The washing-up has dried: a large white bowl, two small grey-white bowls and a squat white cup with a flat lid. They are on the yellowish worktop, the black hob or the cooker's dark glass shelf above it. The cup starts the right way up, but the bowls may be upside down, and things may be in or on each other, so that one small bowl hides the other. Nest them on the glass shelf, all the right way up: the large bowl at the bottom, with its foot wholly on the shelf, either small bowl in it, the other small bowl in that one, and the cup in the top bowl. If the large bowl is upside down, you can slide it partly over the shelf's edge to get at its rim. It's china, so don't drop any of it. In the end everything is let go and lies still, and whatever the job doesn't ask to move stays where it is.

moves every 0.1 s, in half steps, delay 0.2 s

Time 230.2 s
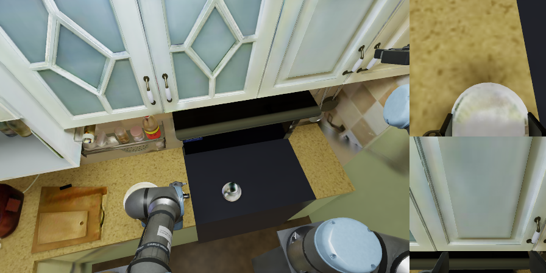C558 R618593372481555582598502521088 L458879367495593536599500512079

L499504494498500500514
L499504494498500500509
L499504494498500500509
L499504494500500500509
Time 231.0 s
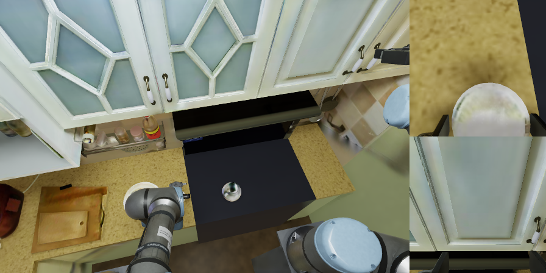C558 R618593372481555582598502521088 L458880367495593536599500512088

L499502496
L499502496
L499502496
L501502496
L501498496
L501492496
L501480494
L501468494
L501462496
L501458494
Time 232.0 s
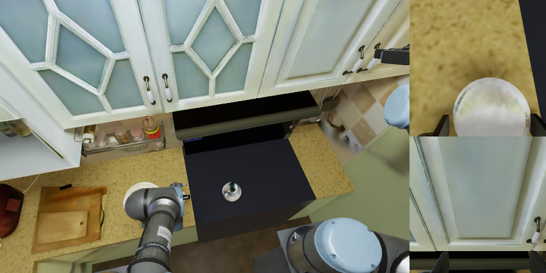C558 R618593372481555582598502521088 L457879366495593536599500512088

L502454492
L502452490
L503452488
L502458490
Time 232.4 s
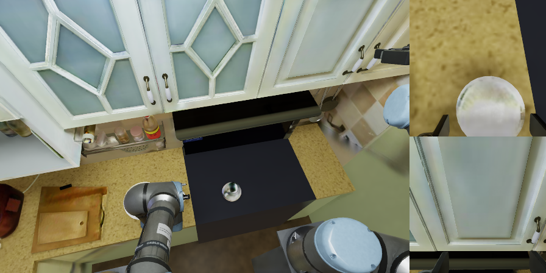C558 R618593372481555582598502521088 L458874364495593536599500512088

L504458491
L504458489
L504464493
L503472495
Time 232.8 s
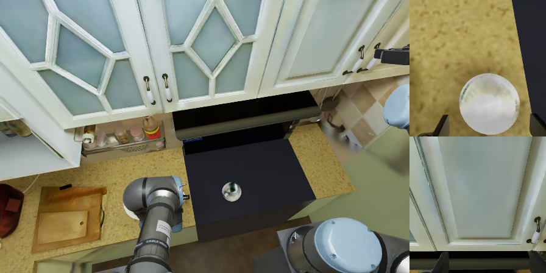C558 R618593372481555582598502521088 L458869362495593536599500512088

L502482498
L502488502
L501494504
L501496504
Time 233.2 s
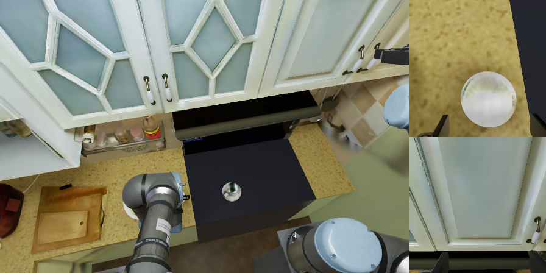C558 R618593372481555582598502521088 L458867361495593536599500512088

L501496504
L501496504
L501496504
L501496506
L503496507
L501498506
L501498504
L501498504
L502498502
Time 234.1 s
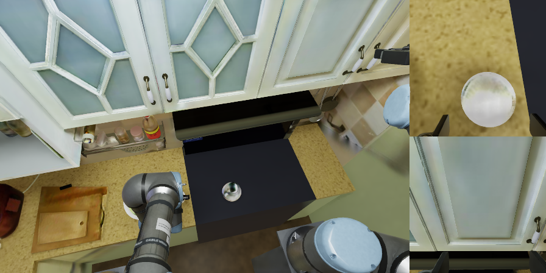C558 R618593372481555582598502521088 L458866362496593536599500512088

L502498502
L502498502
L502498502
L502498502
L501498504
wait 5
L497502497500502502500
L487504493500508508500
L473504484502516521500
L457506472503526533500
L439506458502536547500
L425504447502544558500
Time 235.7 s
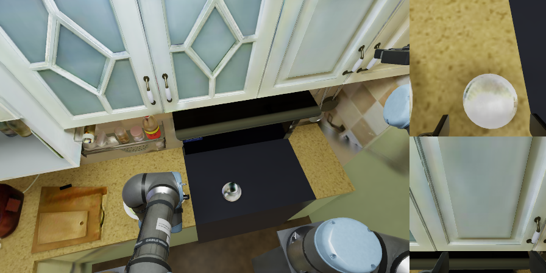C558 R618593372481555582598502521088 L456866361492593536600505508088

L413498437500550567500
L405492427496554575500
L401484420491554580500
L402478414487552581500
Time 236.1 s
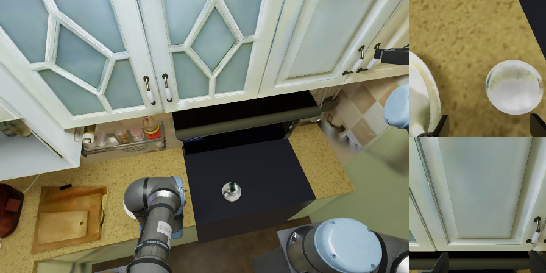C558 R618593372481555582598502521088 L447866355477589540595529490088

L407472411485548579500
L414468412482542574500
L423468418482534566500
L437470429484528554500
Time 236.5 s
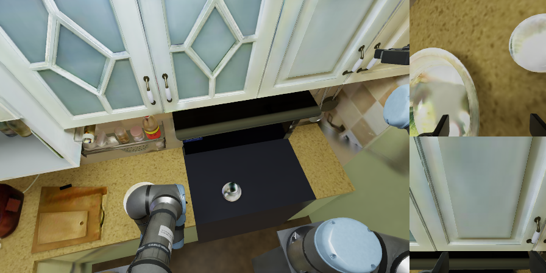C558 R618593372481555582598502521088 L435863346458580543576557469088

L454476445487520540500
L471484463491512525500
L483492476495506515500
L491496486496504507500
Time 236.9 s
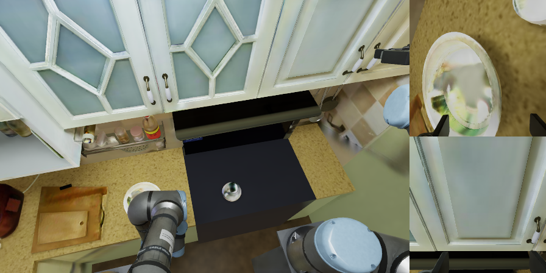C558 R618593372481555582598502521088 L428860338446572544559569458088

L496500489
L497500493
L499502494
L499502494
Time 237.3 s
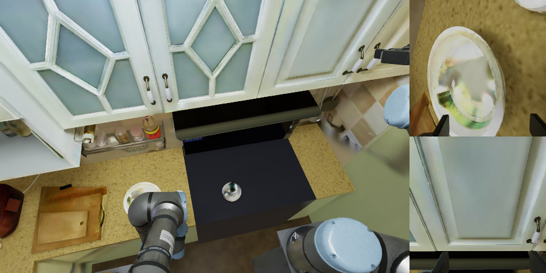C558 R618593372481555582598502521088 L427859337445571544556570456088

L499502494
L499502496
L499502496
L499502496
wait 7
L499506504
L497512505
L492522507500500502460
L490532508500500502460
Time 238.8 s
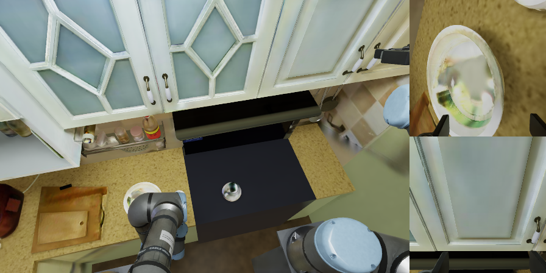C558 R618593372481555582598502521088 L427860337445571544556571456088

L488538510500500502460
L488534510
L488536510500500502466
L487538512500500502482
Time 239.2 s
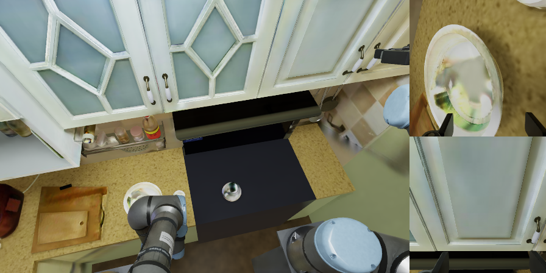C558 R618593372481555582598502521088 L426864338444570544555571456064

L485540511
L485542511
L483542513
L483540515
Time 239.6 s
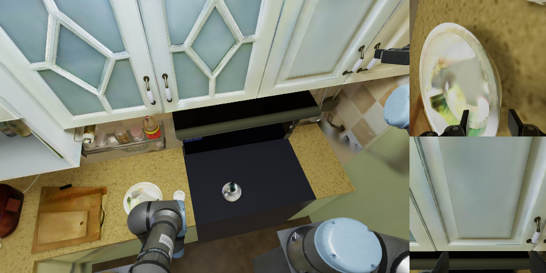C558 R618593372481555582598502521088 L424868339444570544555571456046

L483538515
L485530511
L485526511
L485524511
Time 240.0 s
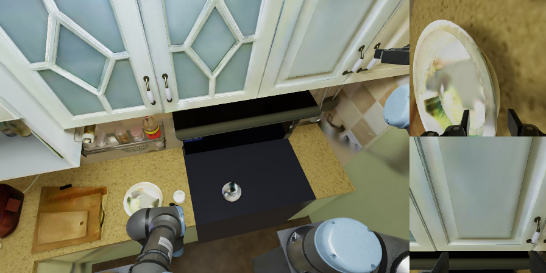C558 R618593372481555582598502521088 L422873341444570544555571456046

L486520509
L486518509
L488516510
L490514508
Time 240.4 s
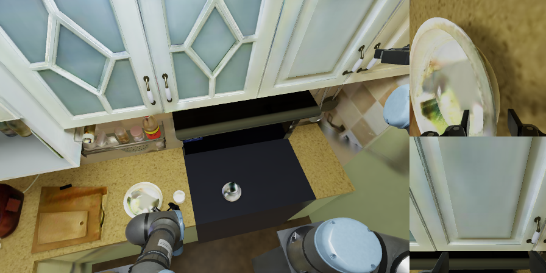C558 R618593372481555582598502521088 L421875342444570544555571456046

L492510507
L495508505
L498504502
L498502502
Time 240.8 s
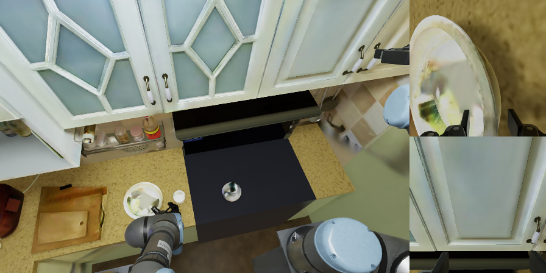C558 R618593372481555582598502521088 L419877343444570544554571456046

hold
L500502500500500502460
L500502500500500502460
L500502500500500502460
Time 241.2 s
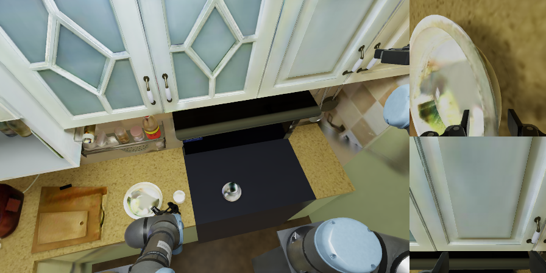C558 R618593372481555582598502521088 L419877343444570544554571456046

hold
L500500500500500500463
L500500500500500500478
L500498500500500500481
